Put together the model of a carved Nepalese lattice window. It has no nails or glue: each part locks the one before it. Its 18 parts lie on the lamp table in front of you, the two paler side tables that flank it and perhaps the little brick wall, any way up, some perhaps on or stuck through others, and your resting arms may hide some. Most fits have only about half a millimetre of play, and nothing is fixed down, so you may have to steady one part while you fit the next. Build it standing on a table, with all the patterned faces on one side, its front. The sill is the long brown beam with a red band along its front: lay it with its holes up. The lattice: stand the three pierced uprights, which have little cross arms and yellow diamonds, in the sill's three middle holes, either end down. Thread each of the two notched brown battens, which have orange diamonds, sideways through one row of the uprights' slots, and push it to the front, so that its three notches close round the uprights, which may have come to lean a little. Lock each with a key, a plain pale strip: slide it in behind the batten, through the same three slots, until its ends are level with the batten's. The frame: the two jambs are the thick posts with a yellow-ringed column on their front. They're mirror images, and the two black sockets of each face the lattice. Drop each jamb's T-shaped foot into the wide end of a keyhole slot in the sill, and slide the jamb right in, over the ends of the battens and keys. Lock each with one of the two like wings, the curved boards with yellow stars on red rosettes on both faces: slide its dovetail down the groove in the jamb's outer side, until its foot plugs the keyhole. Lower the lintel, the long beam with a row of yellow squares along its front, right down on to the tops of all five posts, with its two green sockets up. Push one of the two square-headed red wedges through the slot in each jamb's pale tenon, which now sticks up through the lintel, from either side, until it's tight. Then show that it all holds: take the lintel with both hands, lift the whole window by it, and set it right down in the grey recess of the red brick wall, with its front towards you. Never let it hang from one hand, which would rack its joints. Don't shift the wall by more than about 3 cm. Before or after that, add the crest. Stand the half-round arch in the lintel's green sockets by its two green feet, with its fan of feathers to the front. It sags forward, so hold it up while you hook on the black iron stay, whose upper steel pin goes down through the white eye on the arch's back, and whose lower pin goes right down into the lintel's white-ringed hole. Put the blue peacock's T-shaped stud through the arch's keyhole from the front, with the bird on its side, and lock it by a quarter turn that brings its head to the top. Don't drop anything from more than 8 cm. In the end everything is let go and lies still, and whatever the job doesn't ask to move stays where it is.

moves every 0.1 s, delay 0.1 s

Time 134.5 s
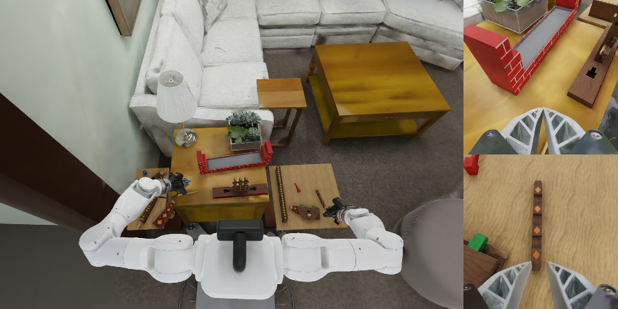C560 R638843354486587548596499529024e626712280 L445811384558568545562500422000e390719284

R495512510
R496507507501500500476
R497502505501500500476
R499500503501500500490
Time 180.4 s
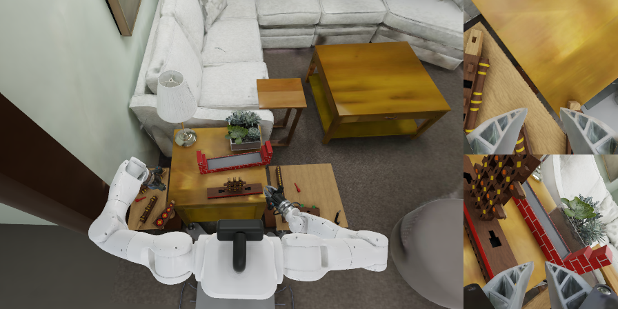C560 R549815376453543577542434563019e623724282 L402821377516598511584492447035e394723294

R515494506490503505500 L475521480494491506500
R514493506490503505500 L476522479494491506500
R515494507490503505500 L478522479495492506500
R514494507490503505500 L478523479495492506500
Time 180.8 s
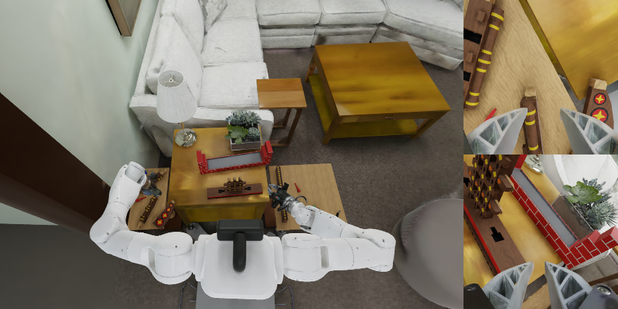C560 R554814377452552571550449571019e625718282 L391829369506600505591497459035e394725293

R515495507491503505500 L480522480495492505500
R510495506496502503500 L488514487497495502500
R513495506492503504500 L496505495
R516496505486504507500
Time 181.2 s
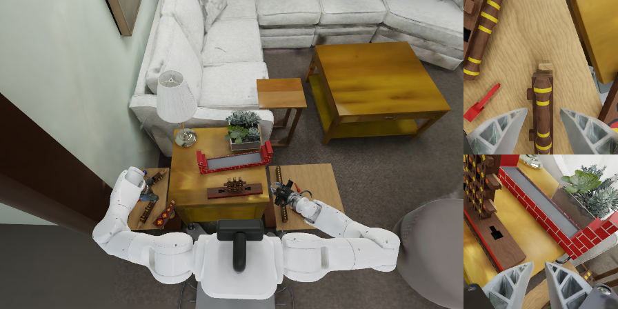C560 R558814377451558565555463575019e625714281 L385836363500600500594500466035e395727293

R516493509493503503500
R514494508494503503500
R512497504490503505500 Le498494502
R515495508491503504500 Le498494502
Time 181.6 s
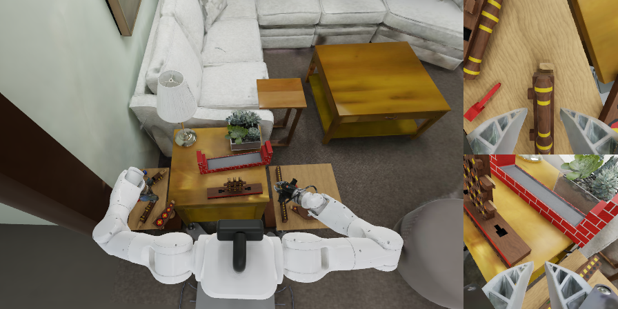C560 R563813378449563558561479577019e626712282 L385836363501600500594500467035e395727293

R509495506496502502500 L496499499
R507496506497502502500 L498499500
R506498503495502503500
R507496505495502503500
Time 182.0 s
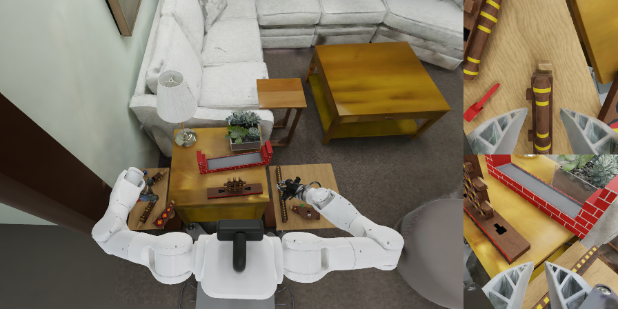C560 R566813379447566553564489576019e626712282 L385836363500600501594500467035e395726294

R505496505496501502500
R505497505497501502500
R505497505496501503500
R504497504496501502500
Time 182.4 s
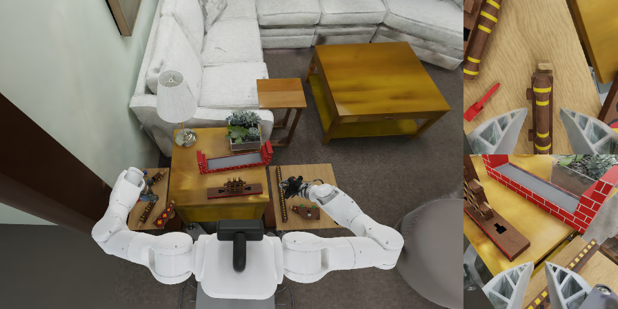C560 R569812379446568549565497576019e626712283 L385836363500600500594500467035e395726294

R502496505 Le499495503
R499497503 Le499495503
R499499502 L498499501
R499499502 L499499502
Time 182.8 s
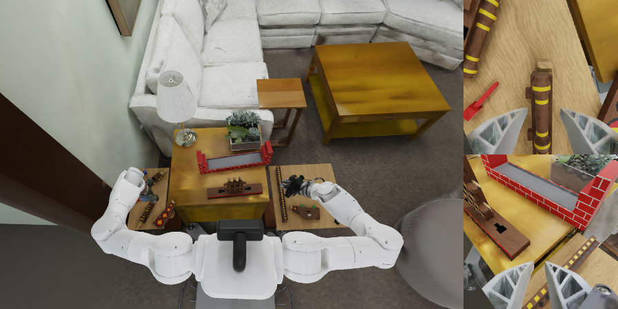C560 R570812380445569548566500575019e626712283 L385836363500600500594500467035e394724294

R500499502
R500498502
R499498502
R499498501
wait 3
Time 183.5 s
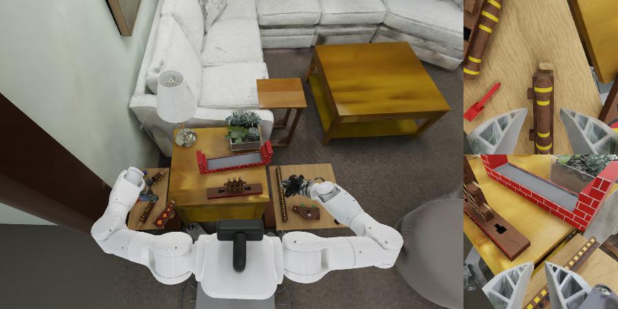C560 R569812380445569548566500575019e626712284 L385836363500600500594500467035e395725294

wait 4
L500508499500500501500
L500517498
L501519497499500501500
L499517497
L499515499
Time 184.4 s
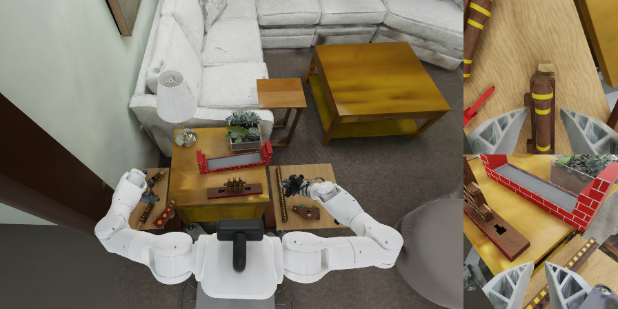C560 R569811380445568548566500575019e626712283 L385842363499600500594501466035e396727296

L499514498
L499509498500500500465
L499504498500500500465
L499501498500500501477
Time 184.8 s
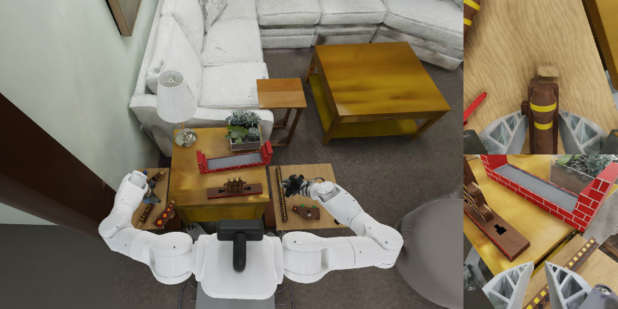C560 R569811380445568548566500575019e626712283 L385846363499600500594501466024e398730297

L499501498499500501477
L499501498499500500477
L499497499
L499492499
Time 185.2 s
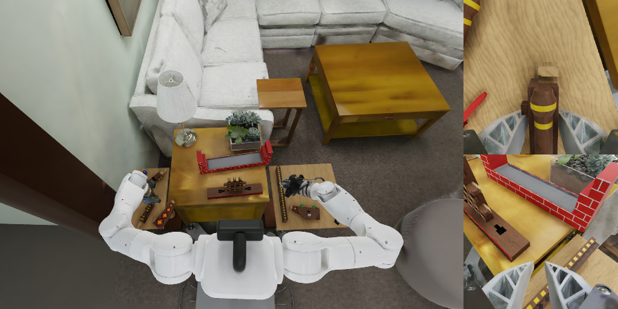C560 R569811380445568548566500575019e626712283 L385846363499600500594501466024e397729297

L499480500
L499470501
L500479502
L500492503
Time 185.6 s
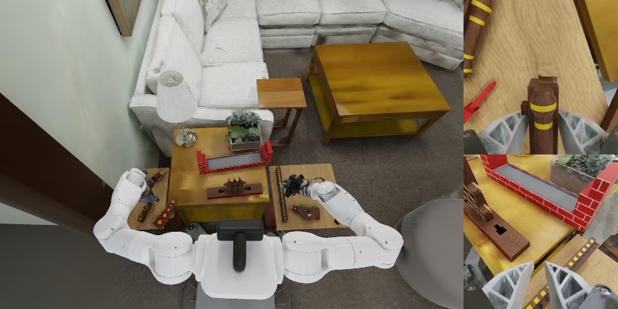C560 R569811380445568548566500575019e626712283 L384838362499600499594501466024e395726295

hold
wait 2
L509490508501495497490
L517481517502490494490
L520476523503490494490
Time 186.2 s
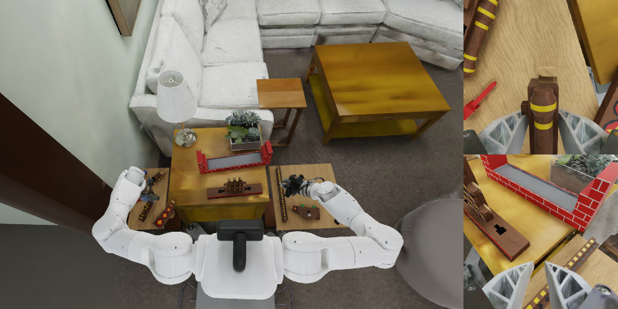C560 R569811380445568548566500575019e626712283 L387835364502600499596498471024e395724295

L521477522503490494490
L517475521502490495490
L514476520502491495490
L515476521502491495490
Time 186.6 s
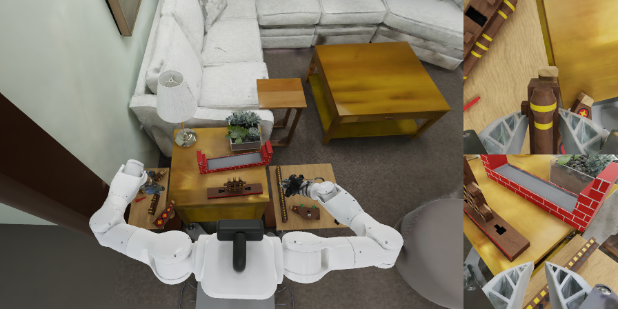C560 R569811380445568548566500575019e626712283 L397827372512599503598488487024e394717300

L518476520502490494490
L516479518502491495490
L518479518502491495490
L522479518502490494490
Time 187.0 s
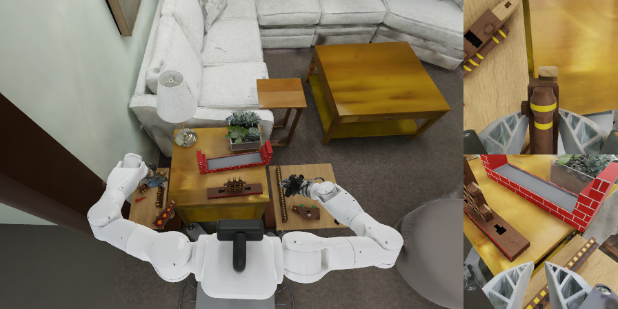C560 R569811380445568548566500575019e626712283 L404818379520598508598479501024e394710303

L520481516502491494490
L520483514502491494490
L523481515502488493490
L520484513502491494490
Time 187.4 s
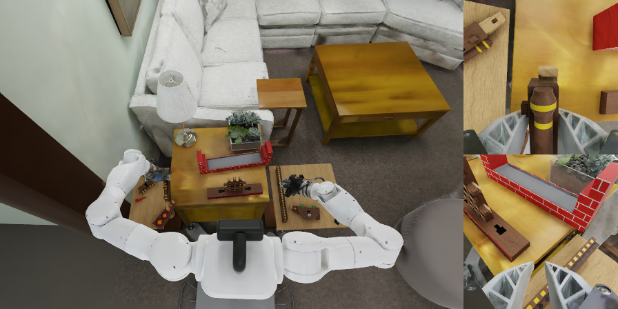C560 R569811380445568548566500575019e626712283 L413811385528595514594470516024e394708303

L521484513502491493490
L525482514502488492490e499491499
L520485511502491494490e499490499
L519486509502492495490
